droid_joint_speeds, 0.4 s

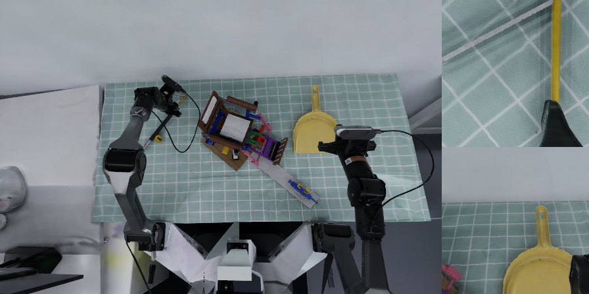R joints -4 47 -43 9 29 -9, 289 -300 301, 87 1 -50, 1 -100 0, 0. L joints -2 120 -92 -8 48 39, 481 253 77, 29 -10 -95, -61 -78 -11, 28. Camera 0 -11 1062, 30 6 -95, 1 -100 -6

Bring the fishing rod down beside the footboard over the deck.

[0.00, 0.00, 0.00, 0.00, 0.00, 0.00, 1.00, 0.01, 0.04, 0.04, 0.01, -0.06, -0.01, 0.71]
